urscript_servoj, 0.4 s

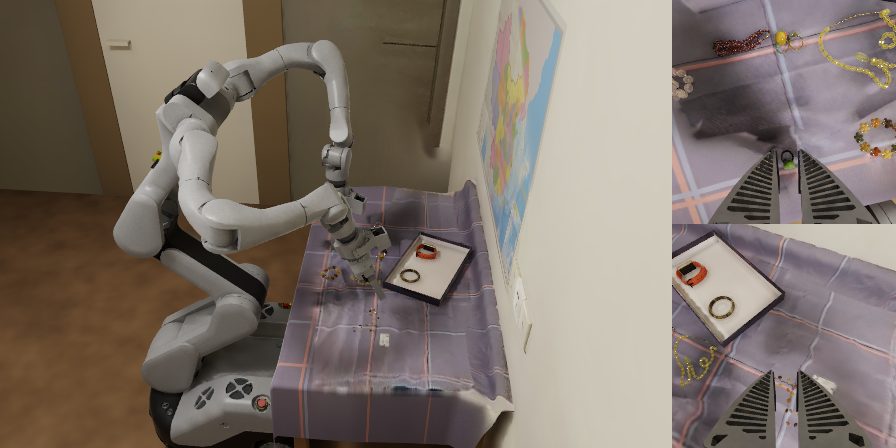R joints 21 -74 -79 -118 115 -56 -37, 518 -222 117, 37 16 -91, 41 -91 0, 29. L joints -60 33 142 -118 -159 18 44, 363 120 25, 0 0 -100, -22 -97 0, 26. Camera 539 -1547 1255, -9 82 -56, 99 11 0
servoj([0.3602, -1.2993, -1.3709, -2.0632, 2.0139, -0.9811, -0.6436]) # right
rq_move(193) # right
servoj([-1.0416, 0.5697, 2.4718, -2.0509, -2.7760, 0.3099, 0.7626]) # left
rq_move(200) # left

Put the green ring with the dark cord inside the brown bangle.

rq_move(192) # right
servoj([-1.0186, 0.5593, 2.4746, -2.0390, -2.7619, 0.2989, 0.7552]) # left
rq_move(199) # left
